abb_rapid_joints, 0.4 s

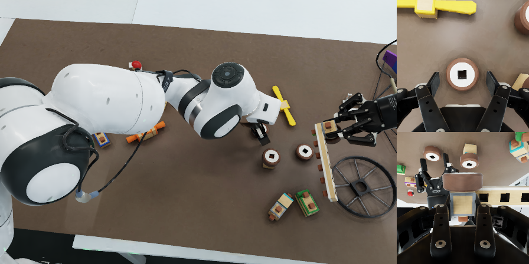R joints 32 -17 -40 -141 46 109 57, 416 -273 182, -6 81 -58, -99 -10 -2, 32. L joints -35 29 -18 -107 4 158 16, 492 -122 17, 16 -34 -93, -90 -44 0, 77. Camera -7 8 859, 49 6 -87, 10 -99 -1
T_ROB_R: MoveAbsJ [32.2,-17.4,-39.8,-141.0,45.9,109.0,56.6], vmax, fine, tool0;
T_ROB_R: g_MoveTo 31.7;
T_ROB_L: MoveAbsJ [-34.8,29.5,-18.3,-107.4,4.4,157.7,16.1], vmax, fine, tool0;
T_ROB_L: g_MoveTo 76.8;

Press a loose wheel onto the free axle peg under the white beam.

T_ROB_R: g_MoveTo 0.2;
T_ROB_L: MoveAbsJ [-35.9,30.6,-17.3,-106.5,4.8,158.4,15.2], vmax, fine, tool0;
T_ROB_L: g_MoveTo 76.6;
